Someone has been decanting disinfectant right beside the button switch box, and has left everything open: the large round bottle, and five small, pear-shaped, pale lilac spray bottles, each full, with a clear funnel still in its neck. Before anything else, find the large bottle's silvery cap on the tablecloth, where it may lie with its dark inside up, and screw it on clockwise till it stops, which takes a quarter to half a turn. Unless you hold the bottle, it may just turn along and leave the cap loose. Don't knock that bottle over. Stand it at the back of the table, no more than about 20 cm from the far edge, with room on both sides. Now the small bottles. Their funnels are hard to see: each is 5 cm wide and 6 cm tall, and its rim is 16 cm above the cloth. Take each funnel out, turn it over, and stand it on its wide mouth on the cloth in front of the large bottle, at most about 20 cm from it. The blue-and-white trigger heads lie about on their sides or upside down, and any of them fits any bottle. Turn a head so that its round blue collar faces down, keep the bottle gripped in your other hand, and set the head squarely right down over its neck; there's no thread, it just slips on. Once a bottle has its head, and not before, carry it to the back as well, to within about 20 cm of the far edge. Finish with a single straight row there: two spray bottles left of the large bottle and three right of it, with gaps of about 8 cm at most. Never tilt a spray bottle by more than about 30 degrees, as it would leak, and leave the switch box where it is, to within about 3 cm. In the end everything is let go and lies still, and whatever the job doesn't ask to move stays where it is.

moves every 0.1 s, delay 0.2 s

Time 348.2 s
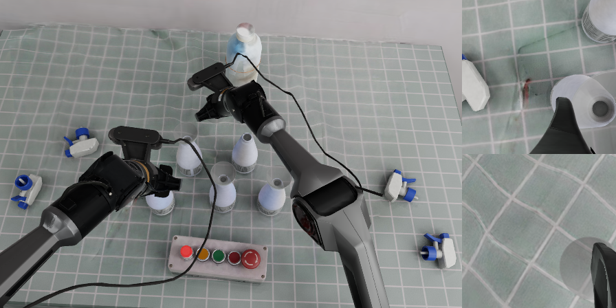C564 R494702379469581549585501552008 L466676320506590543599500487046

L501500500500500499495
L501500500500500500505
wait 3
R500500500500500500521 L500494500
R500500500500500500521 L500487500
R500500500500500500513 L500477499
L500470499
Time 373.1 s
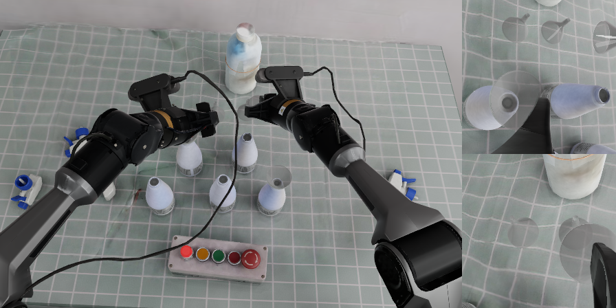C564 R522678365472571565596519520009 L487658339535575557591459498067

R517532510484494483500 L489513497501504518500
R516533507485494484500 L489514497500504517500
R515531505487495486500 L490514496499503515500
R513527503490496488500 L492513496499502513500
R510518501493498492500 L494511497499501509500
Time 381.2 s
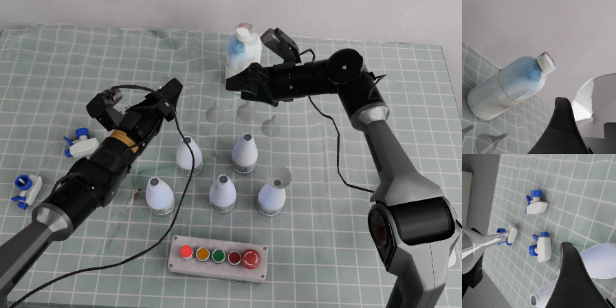C564 R502656357415548521551584518045 L475643350542507590551416483047

R478473493493497522500 L488487503512497477500
R478474493493497522500 L488487502512497477500
R476474493493497522500 L489487501511497479500
R474473492493497523500 L489488501510497480500
R470479494494497520500 L492491501507498487500
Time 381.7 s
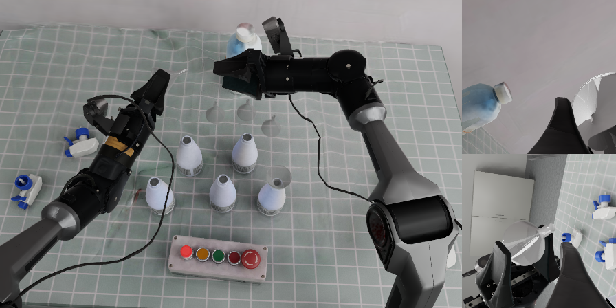C564 R495644356404522518524596512045 L471639351537482591525407472047

R469485496495498515500 L495495500504499493500
R477492499497499510500 L498497499502499497500
R480495502499500506500 L499498499
R482496504500501503500
R482498505
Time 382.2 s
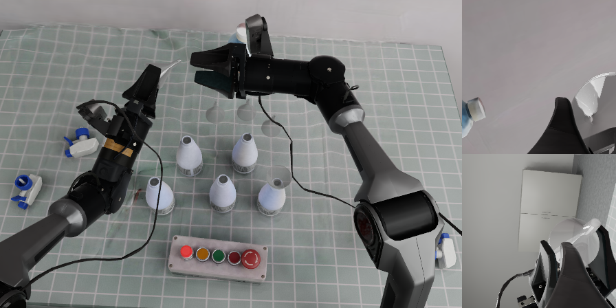C564 R484638354401505514506600506045 L469636352533473591515407467047

R485499504
R488500504
R489501503
R489501503
R490501503
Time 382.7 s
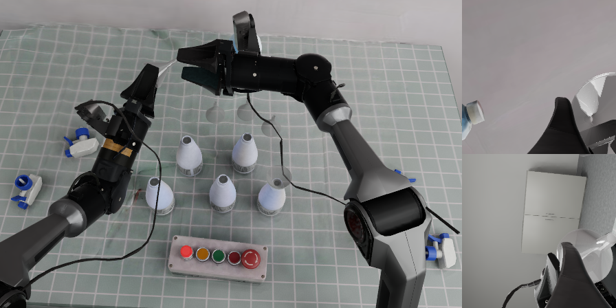C564 R479637355401504515505600507045 L468636352531473591514407467047

R490501503
R491501503
R493502502
R495502502
R497502502
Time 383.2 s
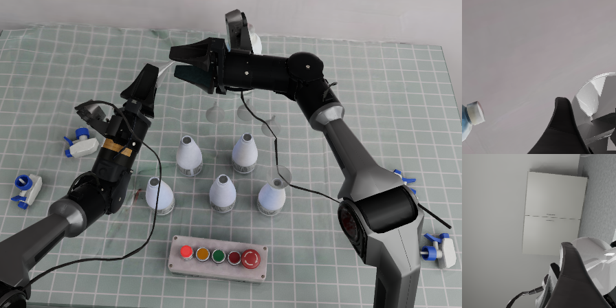C564 R476637355401504515505600507045 L468636352531473591515407467047

R497501502
R498501502
R497501502
R498501501500500501460
R499501500500500501460
R500500500500500501474
R500499500500500501494
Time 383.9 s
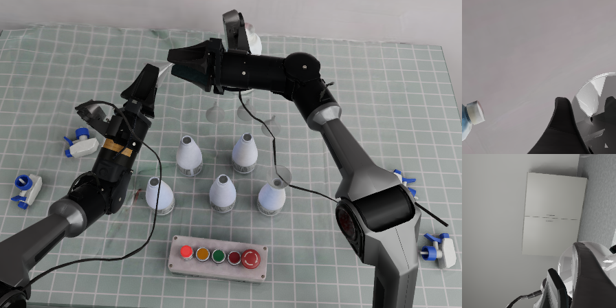C564 R475638356401504515505600507012 L469636352532473591515407467047

hold
hold
hold
hold
hold
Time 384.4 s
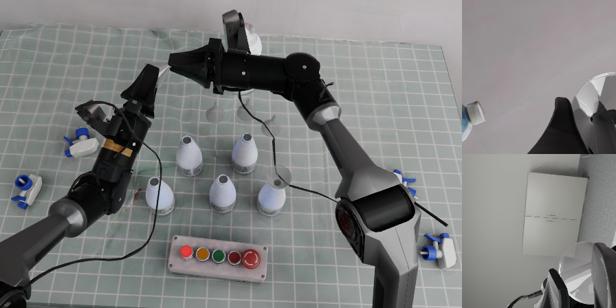C564 R475638356401503515504600507008 L468636352531473591515407467047

hold
hold
L500500500500501500522
L500500500500501500521
L500500500500500500513
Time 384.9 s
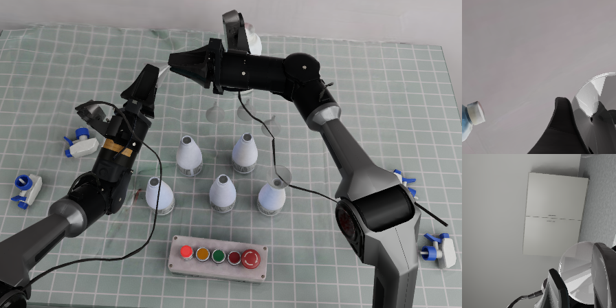C564 R475638356401503515504600507008 L468636352531473591515407467054

hold
hold
hold
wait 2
L498501496
L497502492
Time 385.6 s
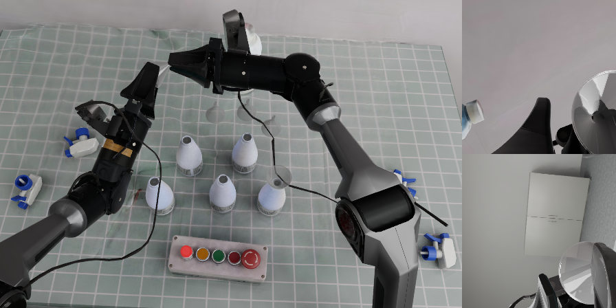C564 R475637356401502515504600507008 L469636352532473591515407467067

L495504485
L494502479
R502505500503499498500 L494501475
R505509501506499496500 L495501474502500501500
R509518502513497492500 L505504474503501506500
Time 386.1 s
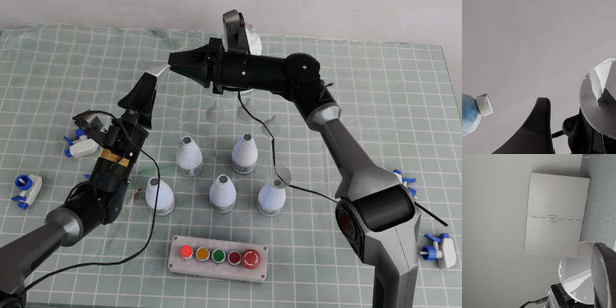C564 R475638356401503515504600507008 L467640347532475591516406469067

R513525502517496490500 L515506475504501511500
R516529504520495488500 L522508477505502515500
R516530504521494487500 L524508479505501516500
R516530503521494487500 L524508481505501516500
R516528503522493487500 L524509483505501516500
